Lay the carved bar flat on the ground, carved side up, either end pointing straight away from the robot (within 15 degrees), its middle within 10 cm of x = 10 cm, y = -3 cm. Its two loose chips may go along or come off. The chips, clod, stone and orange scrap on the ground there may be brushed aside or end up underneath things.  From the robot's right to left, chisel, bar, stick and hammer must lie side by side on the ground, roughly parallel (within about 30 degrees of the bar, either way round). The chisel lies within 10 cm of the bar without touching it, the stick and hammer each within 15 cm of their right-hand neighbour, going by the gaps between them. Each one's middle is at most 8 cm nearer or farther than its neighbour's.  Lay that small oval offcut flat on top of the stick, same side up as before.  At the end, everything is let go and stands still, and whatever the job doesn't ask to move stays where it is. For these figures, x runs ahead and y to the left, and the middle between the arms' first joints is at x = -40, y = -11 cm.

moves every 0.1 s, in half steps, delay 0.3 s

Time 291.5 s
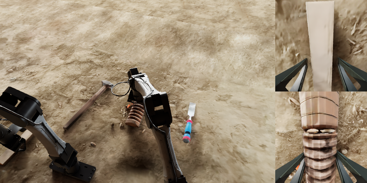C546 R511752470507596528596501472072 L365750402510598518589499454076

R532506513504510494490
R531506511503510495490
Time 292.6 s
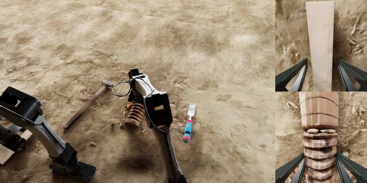C546 R512753471507595531595503469072 L365750402510598518589499454076

R502496499504504492490
R502496499504504492525 L500500500500500500460
R502496499504504492525 L500500500500500500460
R502496499502504493521 L500500500500500500460
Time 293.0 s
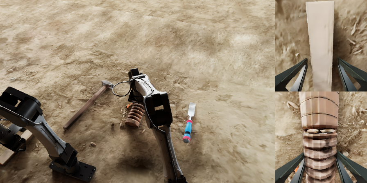C546 R512753471507595531595503469072 L365750402510598518589499454076

R492496494 L500500500500500500460
R489496493 L500500500500500500460
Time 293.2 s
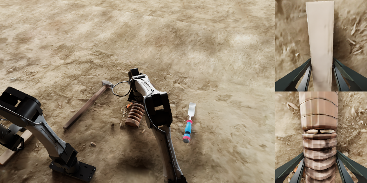C546 R512753471509594532595501468085 L365750402510598518589499454049

R489496493 L500500500500500500460
R492496494
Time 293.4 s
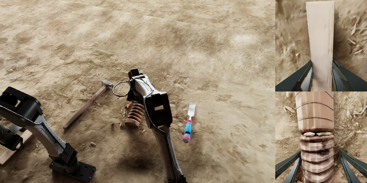C546 R514753472512594532594500466095 L365750402510598518589500454043

R492474494 L501472502
R492450494 L501444502
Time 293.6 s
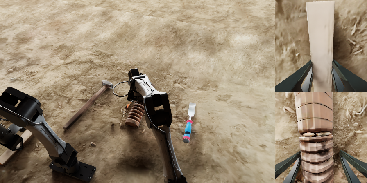C546 R514753472512594532594500466096 L365750402510598518589500454043

R492410501 L518408517
R491374511508496504500 L523376539502498514490
R520366498511496507500 L555392566504496518490
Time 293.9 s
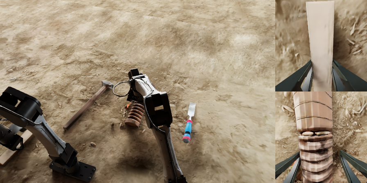C546 R514753471512594531594499466096 L365750402510598518589499454043

R552376479509494508500 L584426588504496518490
R588406448503492508491 L618464590501492508490
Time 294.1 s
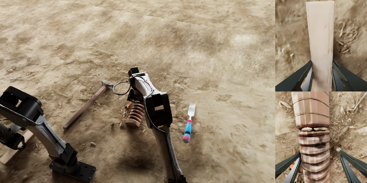C546 R515748468514596526594495466096 L370745401517597516589492455043

R614422437503492509491 L633484585501486502490
R620442431504490511488 L629486584501482504490
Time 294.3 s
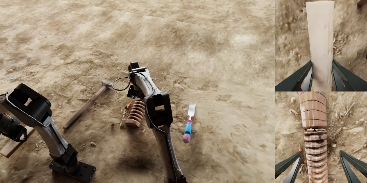C546 R516741467514596526594496466096 L375736407512598517588498453043

R614458424502488512492 L626486583501480504490
R605466423501484510489 L626486581499478504490
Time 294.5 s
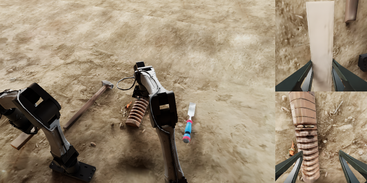C546 R524737462514596523594495465090 L386735415512598516587498451043

R604466426501484510493 L625488579499476504490
R603468428503482509490 L624488577499474504490
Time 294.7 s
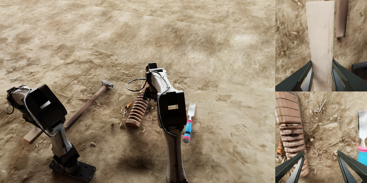C546 R536735455513597522593495464082 L398735422511598516587498451043

R603470430506482511492 L622488578499472504490
R591482438506482511491 L619488581499472504490
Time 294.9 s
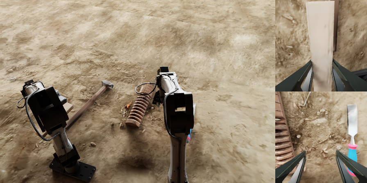C546 R544736449512597519593495464077 L407735428511598516587498451043

R576494450507482508494 L617486592502474506490
R549502469509482508500 L617482600504474507490
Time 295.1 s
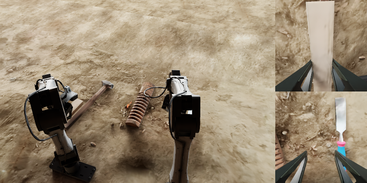C546 R557736440511598516594495465068 L422735436511598515588498452043

R529504480509482508500 L620480602506476506490
R509488495513486506500 L620480604508476506490
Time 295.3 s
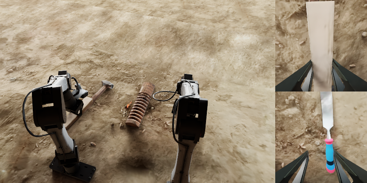C546 R566737434509599514594496465063 L433736441511599513589496454043

R497476505514488504500 L620480604508478506490
R493468511514490504500 L614502597508480506490
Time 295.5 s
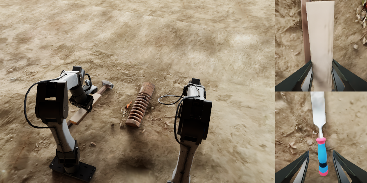C546 R571741430508599513594497467061 L444736448510599512590497456043

R492464515514492504500 L607524587508482506490
R492464515514494504500 L568550560506484506490
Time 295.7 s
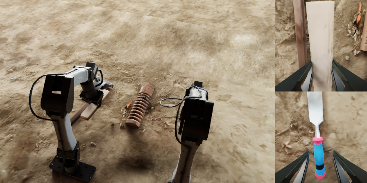C546 R572743429507599512595497469061 L455736456509599512591497459043

R494464515514494504500 L535560541508488506490
R496470512514494504500 L508544525508490506490
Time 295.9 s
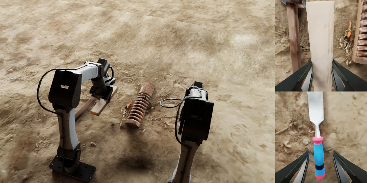C546 R572743428507599512595497470061 L466738463509599512592497461043

R497482509509496503500 L498534513506494506490
R499496503 L496528501503496508490
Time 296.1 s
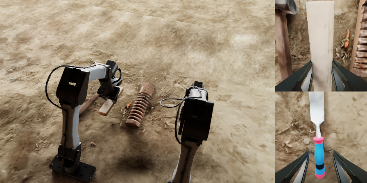C546 R572742429507599513596498471061 L471743466508599512593497463043

R499504496 L496526501503498508490
R501506496 L496516501503500508490
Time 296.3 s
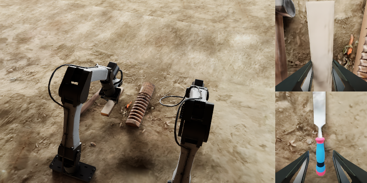C546 R572738430505598518596500472061 L473748469509599515594497466043

R501504496 L496508501503500508490
L498504501503500508490
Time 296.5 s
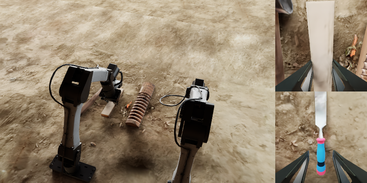C546 R571738431505598520596501473061 L473750469508599515594497467043

L498504501503500508490
L496504501503500508490
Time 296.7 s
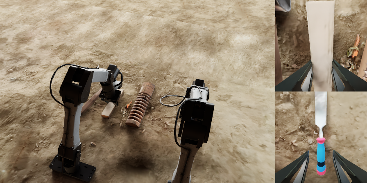C546 R571738430504598519596501473061 L473751469508599515594497467043

L498504501503500508490
L498504501503500508490
hold
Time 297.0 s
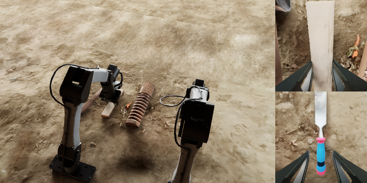C546 R571738430504598519596501473061 L473751469508599515594497467043

hold
hold
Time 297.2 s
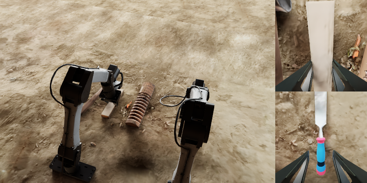C546 R571738430504598519596501473061 L473751469507599515594499467043

hold
hold
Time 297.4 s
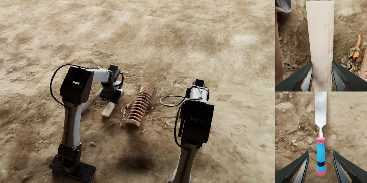C546 R571738430504598519596501473061 L473751469506599516594500467043

hold
hold
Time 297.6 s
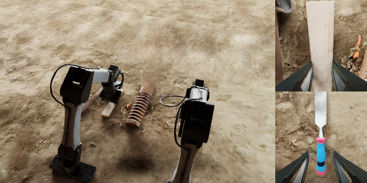C546 R571738430504598519596501473061 L473751469506599516594500467043

L499498498
L499494498
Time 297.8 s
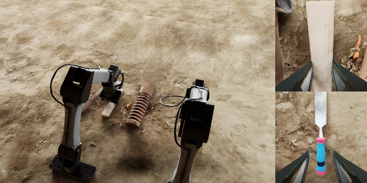C546 R571738430504598519596501473061 L473751469505599516594500467043

L500494500500500500519
L500494500500500500519
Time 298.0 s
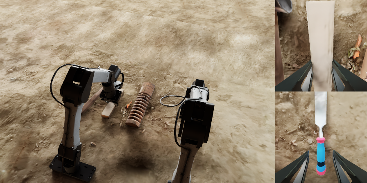C546 R571738430504598519596501473061 L473751469505599516594501467043

L499494498500500500517
L502494499
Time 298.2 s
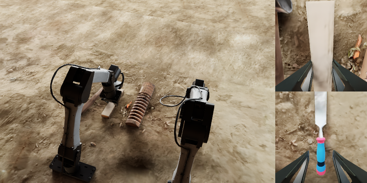C546 R571738430504598519596501473061 L473751469505599516594501467044

L502494499
L502494499
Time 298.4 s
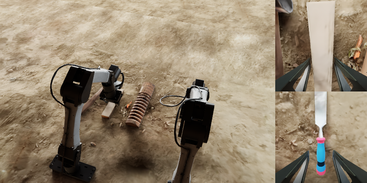C546 R571738430504598519596501473061 L472751469504599516595501467061

R498522494 L502468499
R496542487500502500500 L503442501
R495556485 L505392503505492496500
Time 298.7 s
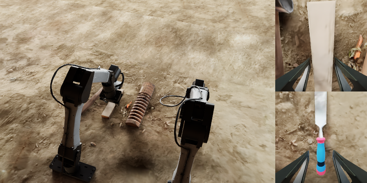C546 R571738430504598519596501473061 L472751469504599516595502467061

R496558489 L509346514513482494500
R497544497 L496352474515452493500
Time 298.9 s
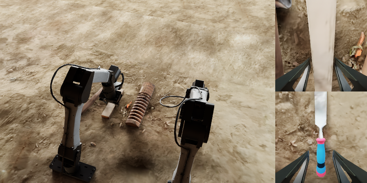C546 R571740430504598520596501473061 L471751467502599512595502467061

R496540495494502502500 L483382434515426495500
R496532495492502503500 L466436385505406496489
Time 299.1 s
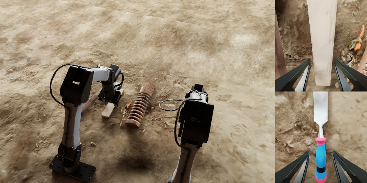C546 R571744429505598521596501473061 L470747464500600507595502469061

R496528493492502503500 L456480359497394497489
R496524495494502502500 L451500352494388496488
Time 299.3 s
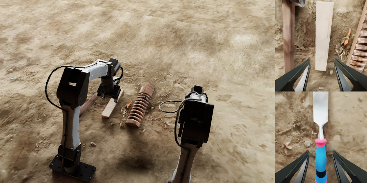C546 R571746429505597522596501473061 L471738463500600509597502475061

R496522495494502502500 L451500352496386495493
R496522495494502502500 L453502358500384494489
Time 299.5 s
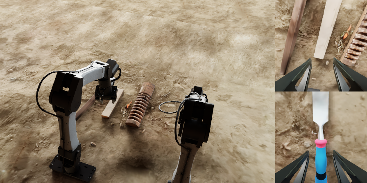C546 R571747429505598522596501473061 L468732451498600509600502501053

R496520495494502502500 L456508359499384492492
R497518497 L463534375499390490491
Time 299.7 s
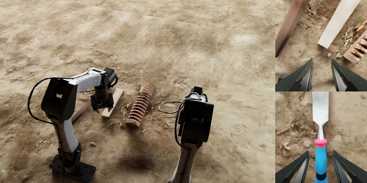C546 R571747429505598521596501473061 L463733437496600504596503527046

R497510499 L473554391498396488494
R498504501 L486560425499420490500
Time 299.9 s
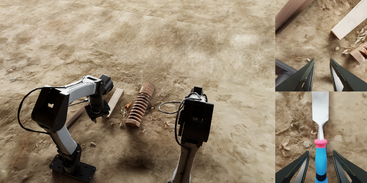C546 R571748429505598521596501472061 L459734424495600502585503553039

L495552453501444489500
L504528480501466491500
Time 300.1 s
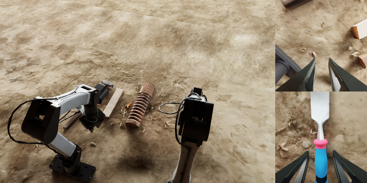C546 R571750428504598519596501472061 L454737413495600500568504573033

L505510490502482493500
L509498501504490492500
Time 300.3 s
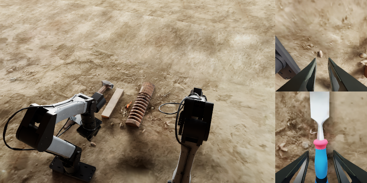C546 R571750428504598519596502471061 L453741407496600498555504583031

L509498501502496493500
L509498501502498493500
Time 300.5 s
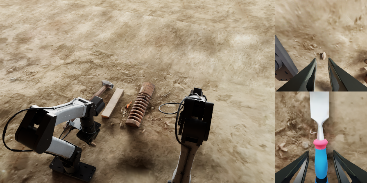C546 R571750428504598519596502471061 L452745405497600498545504589031

L509498501503498495500
L506498500
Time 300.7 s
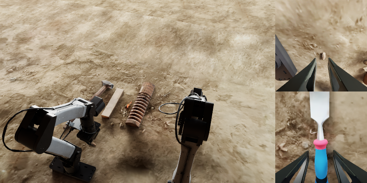C546 R571750428504598519596502471061 L452745405497600498544503590031

hold
hold
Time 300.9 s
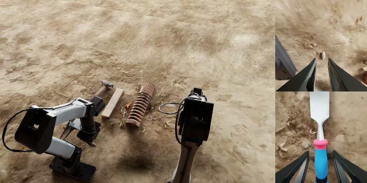C546 R571750428504598519596502471061 L452745405498600498543503590031

hold
hold
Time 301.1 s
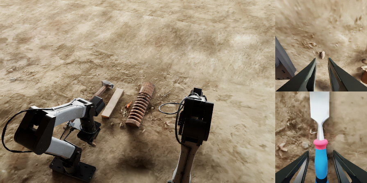C546 R571750428504598519596502471061 L453745405499600499543502590031

hold
hold
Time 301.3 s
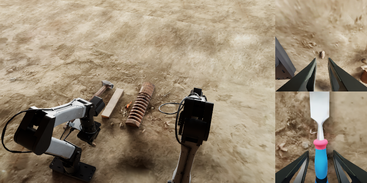C546 R571750428504598519596501471061 L453745405499600499542501591031

L503514501500502500500
L505526503500504500500
L502534499
L498538494
L496526493
